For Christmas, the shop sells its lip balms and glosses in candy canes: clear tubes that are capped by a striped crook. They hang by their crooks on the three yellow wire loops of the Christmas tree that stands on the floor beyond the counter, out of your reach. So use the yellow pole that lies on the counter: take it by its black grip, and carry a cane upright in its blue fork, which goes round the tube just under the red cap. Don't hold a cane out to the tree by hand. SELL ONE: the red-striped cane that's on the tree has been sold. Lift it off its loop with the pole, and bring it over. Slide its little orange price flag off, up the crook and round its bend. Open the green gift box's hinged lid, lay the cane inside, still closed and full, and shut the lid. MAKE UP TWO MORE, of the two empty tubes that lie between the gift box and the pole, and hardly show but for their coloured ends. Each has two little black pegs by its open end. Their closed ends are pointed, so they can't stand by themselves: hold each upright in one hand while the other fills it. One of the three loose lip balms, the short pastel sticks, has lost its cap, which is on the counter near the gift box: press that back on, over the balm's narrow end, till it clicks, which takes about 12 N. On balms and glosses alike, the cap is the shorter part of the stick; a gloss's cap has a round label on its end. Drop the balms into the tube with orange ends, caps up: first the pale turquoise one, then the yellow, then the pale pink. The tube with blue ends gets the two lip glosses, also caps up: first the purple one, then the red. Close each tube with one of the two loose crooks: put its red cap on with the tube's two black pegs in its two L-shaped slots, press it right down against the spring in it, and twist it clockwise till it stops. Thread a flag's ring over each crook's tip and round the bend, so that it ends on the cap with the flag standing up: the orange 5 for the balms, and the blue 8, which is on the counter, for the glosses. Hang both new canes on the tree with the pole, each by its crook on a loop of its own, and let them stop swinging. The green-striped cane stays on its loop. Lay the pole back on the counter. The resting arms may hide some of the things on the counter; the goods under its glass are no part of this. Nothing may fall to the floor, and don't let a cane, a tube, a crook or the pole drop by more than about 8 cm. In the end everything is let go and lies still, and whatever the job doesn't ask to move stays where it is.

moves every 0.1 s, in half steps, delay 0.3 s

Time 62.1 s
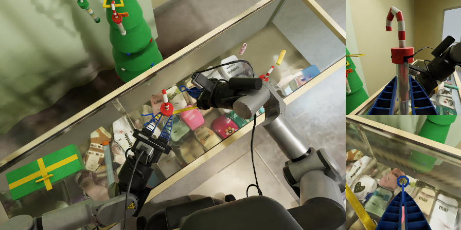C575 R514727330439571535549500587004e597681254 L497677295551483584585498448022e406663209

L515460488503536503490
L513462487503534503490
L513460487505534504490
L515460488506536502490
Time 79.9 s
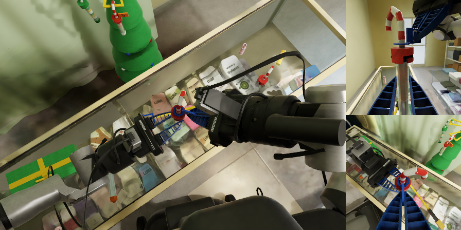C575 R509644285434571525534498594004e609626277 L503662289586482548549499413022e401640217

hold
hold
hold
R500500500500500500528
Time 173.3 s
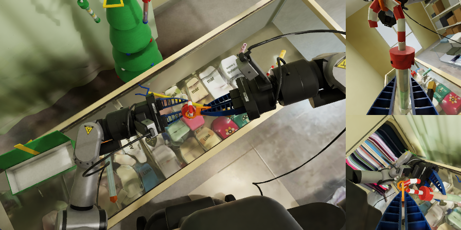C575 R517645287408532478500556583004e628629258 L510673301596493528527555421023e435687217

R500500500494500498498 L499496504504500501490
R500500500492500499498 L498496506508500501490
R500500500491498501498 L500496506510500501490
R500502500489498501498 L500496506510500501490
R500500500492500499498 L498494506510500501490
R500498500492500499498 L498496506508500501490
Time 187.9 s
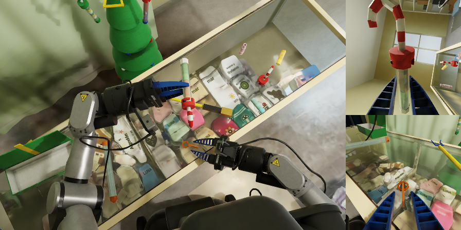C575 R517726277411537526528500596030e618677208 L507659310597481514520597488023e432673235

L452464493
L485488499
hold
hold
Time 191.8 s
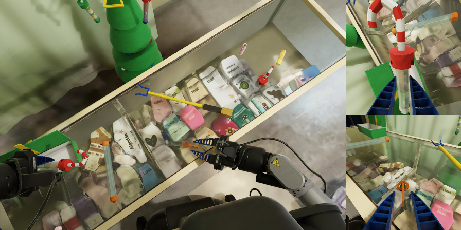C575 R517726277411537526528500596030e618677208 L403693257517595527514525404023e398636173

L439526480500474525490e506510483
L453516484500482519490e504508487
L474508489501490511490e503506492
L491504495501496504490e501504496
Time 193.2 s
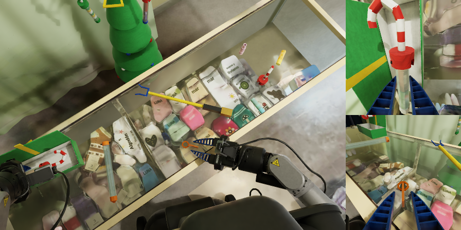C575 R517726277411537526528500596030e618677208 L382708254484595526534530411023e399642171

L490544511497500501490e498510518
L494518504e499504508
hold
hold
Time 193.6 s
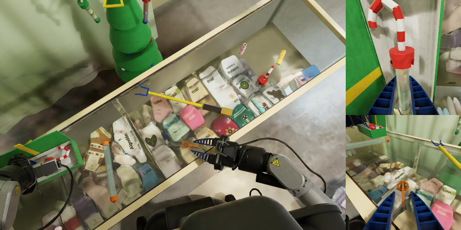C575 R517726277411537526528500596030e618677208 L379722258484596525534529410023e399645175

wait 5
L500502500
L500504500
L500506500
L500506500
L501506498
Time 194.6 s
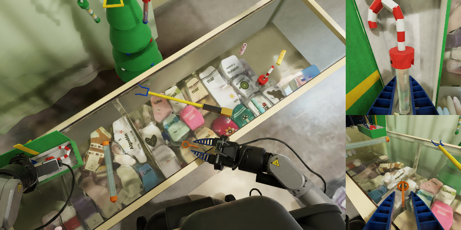C575 R517726277411537526528500596030e618677208 L379722258484596525534529410023e399645176

L501506498
L500508500
L501508498
L502506501e498492499
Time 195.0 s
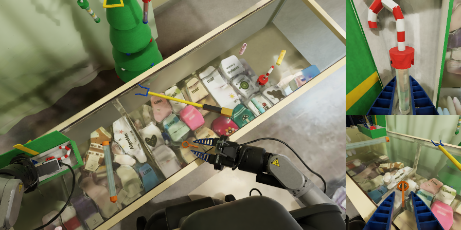C575 R517726277411537526528500596030e618677208 L379723258484595525534529410023e399646176

L503506499e498492499
L500500500
hold
hold
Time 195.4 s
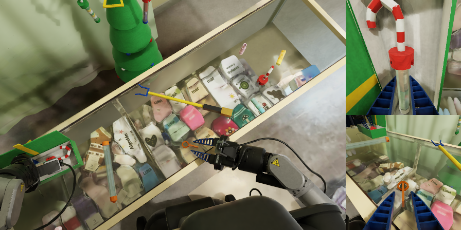C575 R517726277411537526528500596030e618677208 L379724258484595525533529410023e399646177

hold
hold
L501500498500500500514
L500500500500500500510
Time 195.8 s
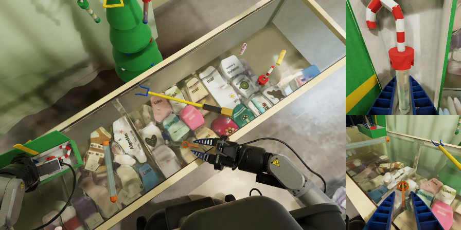C575 R517726277411537526528500596030e618677208 L379724258484596525534529410023e398646177

L500500500500500500507
hold
hold
hold
hold
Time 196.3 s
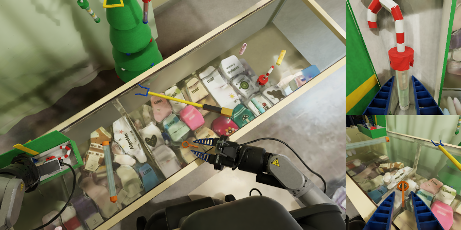C575 R517726277411537526528500596030e618677208 L379724258484596525534529410032e398645177

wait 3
L504474493
L509446486
L509418486
L509406484
L503414492
L499428497e500450494
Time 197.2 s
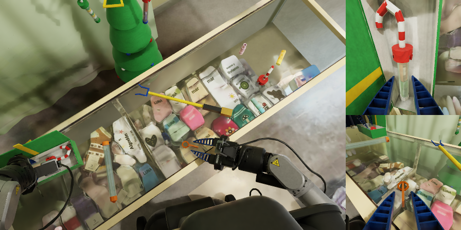C575 R517726277411537526528500596030e618677208 L380714256484596525534529410032e398639175

L500460500e499462496
L498488499
L501504496
hold
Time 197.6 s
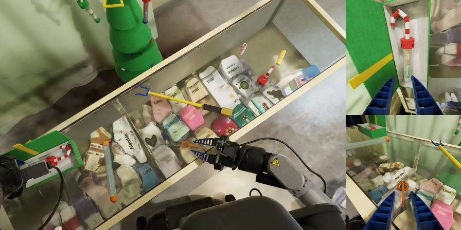C575 R517726277411537526528500596030e618677208 L381699256484595525534530411032e398631173

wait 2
L501500498500498500500e501500498
L494496494501490498500e500494500
L484492491499480496500e499484502
L477486488498468493500e499472508
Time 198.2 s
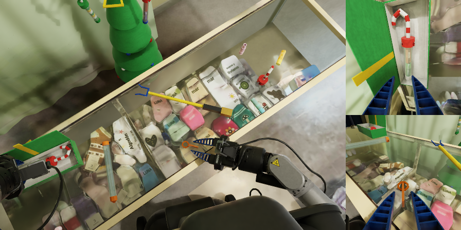C575 R517726277411537526528500596030e618677208 L381700255484596525534529411032e398629173

L473480487498460493500e498464512
L470476488499454491500e499460515
L472474491499450489500e500456519
L472470495501444490500e503454524
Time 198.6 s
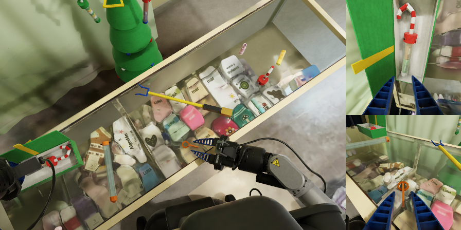C575 R517726277411537526528500596030e618677208 L377697253484596521555527421032e398625174

L476468503501442490500e503452530
L482468511503440491500e505454537
L487468519503440491500e506458540
L494470525503442491500e506462544
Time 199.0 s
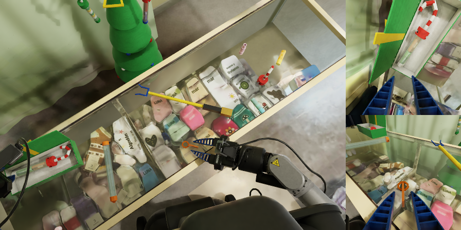C575 R517726277411537526528500596030e618677208 L372692252485598515584521450032e398616179

L500474532504442489500e508468547
L509478537504446489500e508472547
L512482540506450489500e508478547
L518486542506454489500e509484543
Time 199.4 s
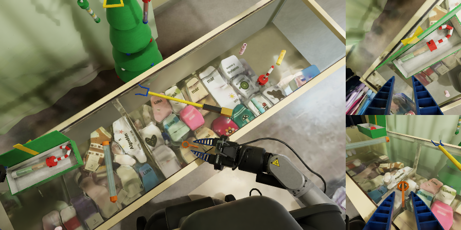C575 R517726277411537526528500596030e618677208 L371685257487598512599513494032e399608188

L519490538503460491500e507488542
L520494536501466490500e508492539
L518498529501472492500e506494532
L514498521502480494500e505496523
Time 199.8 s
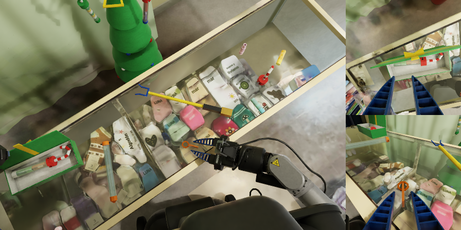C575 R517726277411537526528500596030e618677208 L375682265491599512596505529032e401604196

L508498513501490496500e503498511
L500500506e500500506
hold
hold
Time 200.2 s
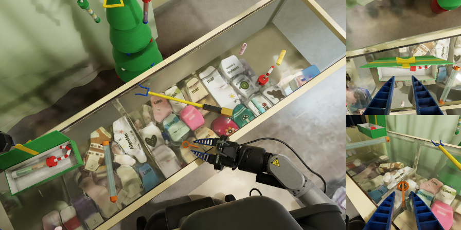C575 R517726277411537525528500596030e618677208 L378682270495599511590500543032e402603202

hold
hold
L501518504e500502506
L500558513e499510521
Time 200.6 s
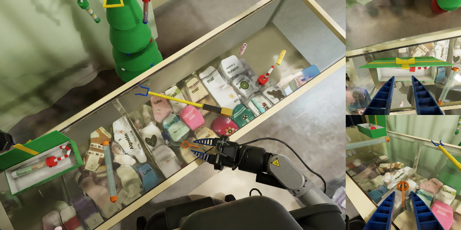C575 R517726277411537525528500596030e618677208 L378682270495599511590500544032e402603203

L499570508e501512523
L499540497e500508513
L499510496
hold
hold
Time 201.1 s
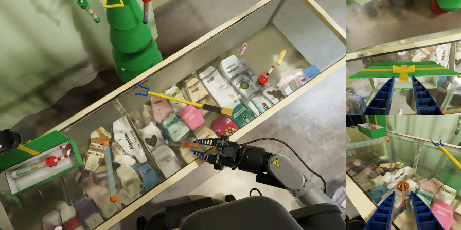C575 R517726277411537525528500596030e618677208 L378692272495599511590500544032e402604205

hold
L500500500500500500495
L500500500500500500495
L500500500500500500495
L500500500500500500495
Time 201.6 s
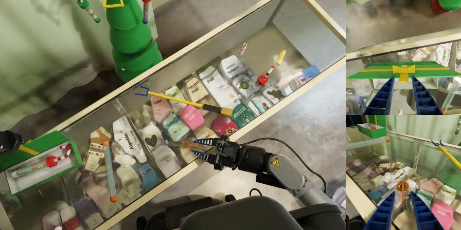C575 R517726277411537525528500596030e618677208 L378692272495599511590500544030e402605206

L500500500500500500495
L500500500500500500495
L500500500500500500495
L500500500500500500495
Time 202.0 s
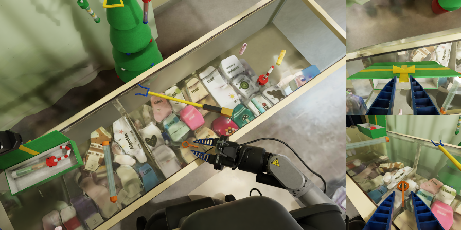C575 R517726277411537525528500596030e618677208 L378692272495599511590500544023e402605206

L500500500500500500495
L500500500500500500495
L500500500500500500495
L500500500500500500495
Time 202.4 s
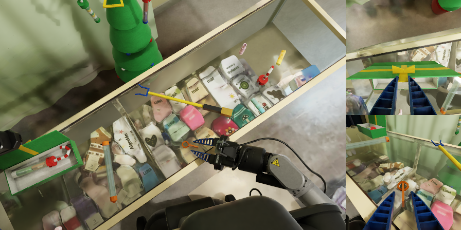C575 R517726277411537525528500596030e618677208 L378692272495599511590500544018e402605206

L500500500500500500508
hold
hold
hold
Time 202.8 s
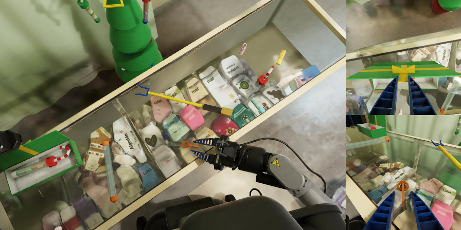C575 R517726277411537525528500596030e618677208 L378692272495599511590500544018e402605205

L504500489506500502500
L509498480511500506500
L513498475513500506500
L514500475515502507500
L514500475515502505500
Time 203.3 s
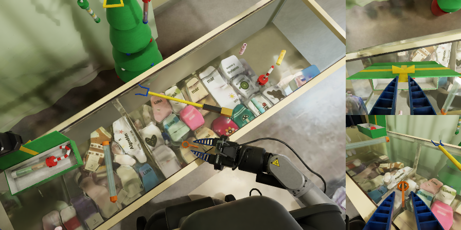C575 R517726277411537525528500596030e618677208 L379692270493599515590500544018e401606200

L514502475513500504500
L514502475513500506500
L514504475515500507500
L514506477515500505500
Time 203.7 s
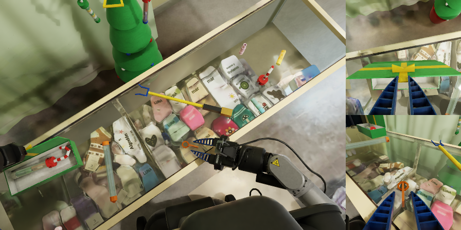C575 R517726277411537525528500596030e618677208 L381692265488596525590500544018e399610185

L514506477513500504500
L514508477513500506500
L512508477515500507500
L512510477515500505500
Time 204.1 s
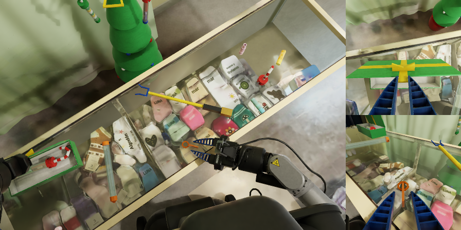C575 R517726277411537525528500596030e618677208 L384693260483592535590500544018e400616173

L512512477513500504500
L511514478513500506500
L514516477513500506500
L514520475511500504500
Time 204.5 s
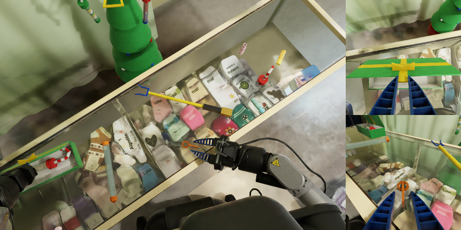C575 R517726277411537525528500596030e618677208 L386694256479587545590500543018e403622161

L514520477511500504500
L511520478513500504500
L512522477511500504500
L514522477511498504500
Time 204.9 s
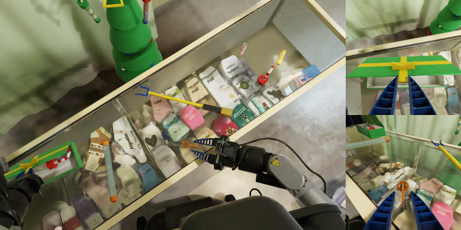C575 R517726277411537525528500596030e618677208 L388697252474581553590500543018e408627151

L513522479511498504500
L513522479511500504500
L511522480511500506500
L510524482511500504500
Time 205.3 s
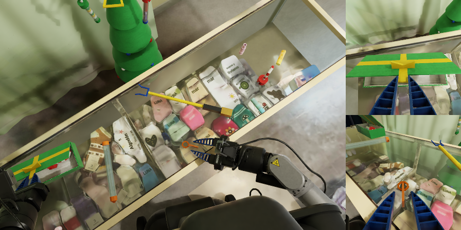C575 R517726277411537525528500596030e618677208 L389701248471574560590500543018e415634143

L511524485513500504500
L509524484513498504500
L509524486511498504500
L505516491508500503500
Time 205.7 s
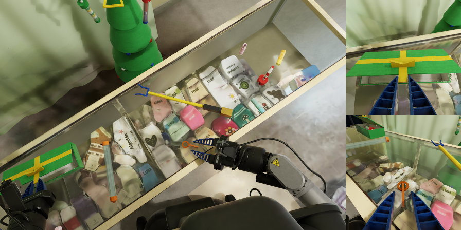C575 R517726277411537525528500596030e618677208 L391705245468567567590500543018e424640136

L504516493506500502500
L505516491508500503500
L503516491508498503500
L503518492508498503500
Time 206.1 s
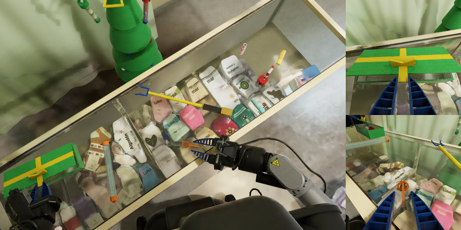C575 R517726277411537525528500596030e618677208 L393708243466561571590500543018e432647132

L502518494508500503500
L502516494508500503500
L502512494506498502500
L502512494506498502500
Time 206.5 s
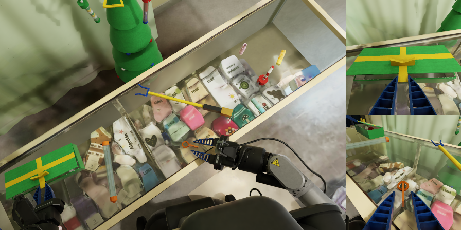C575 R517726277411537525528500596030e618677208 L393712241465556575590500543018e438651130

L501512496
L501512496504500501500
L501510498
L499510496504500501500
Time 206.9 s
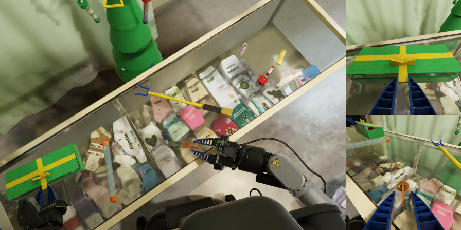C575 R517726277411537525528500596030e618677208 L394714240463553577590500543018e442654129

L499508497e523518499
L501508498504498501500e521518501
L498504499
L501506498503500503500
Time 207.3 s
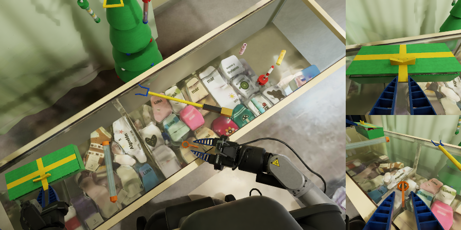C575 R517726277411537525528500596030e618677208 L394716240463550578591501542018e445656129

L501508498
L501510498502500501500
L501508498504500501500
L501508498
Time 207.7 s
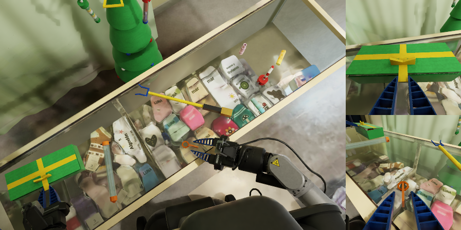C575 R517726277411537525528500596030e618677208 L394716240462548579590500543018e447658129

L501508498504500501500
L501508498
L501508498
L501504498e510510501
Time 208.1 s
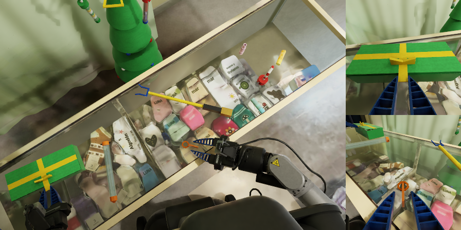C575 R517726277411537525528500596030e618677208 L394718240462545581590500543018e449659130

Le510508501
hold
hold
hold
